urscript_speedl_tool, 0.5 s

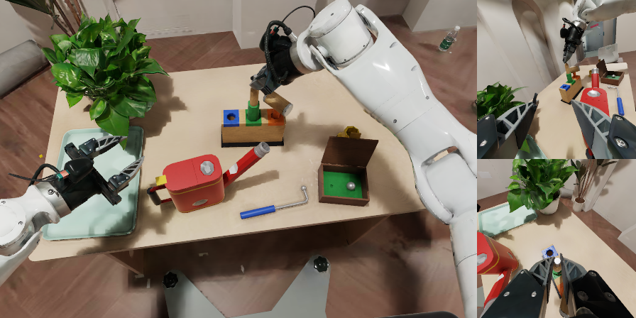R 44 574 526, -57 77 27, 44 2 90, 9. L -229 571 334, 64 24 73, 68 28 -68, 54. Camera 817, 0 88 48, 100 0 0

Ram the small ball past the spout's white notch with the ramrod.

speedl(in_tool([0.116, -0.106, -0.109, -0.01, 0.47, -0.66]), a=5) # right
rq_move(255) # right
speedl(in_tool([0.064, 0.026, 0.125, -0.22, 0.45, 0.48]), a=5) # left
rq_move(89) # left
